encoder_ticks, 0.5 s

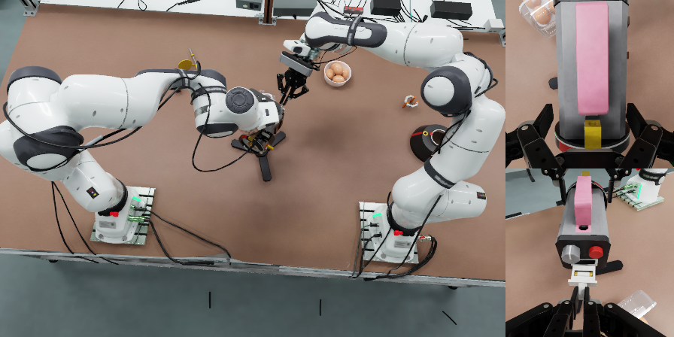R joints -2 32 43 -100 19 106 -119, 385 -76 213, -60 35 -72, 51 86 0, 11. L joints -43 -4 -25 -133 12 141 -48, 228 19 239, 23 -13 -96, -51 -86 -1, 88. Camera -302 10 1276, 36 1 -93, 6 -100 1
2020,2415,2537,911,2263,3258,696,11,1558,2005,1763,533,2185,3653,1506,88

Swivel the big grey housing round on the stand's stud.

2020,2415,2537,911,2263,3258,696,0,1558,2018,1763,542,2191,3657,1498,88
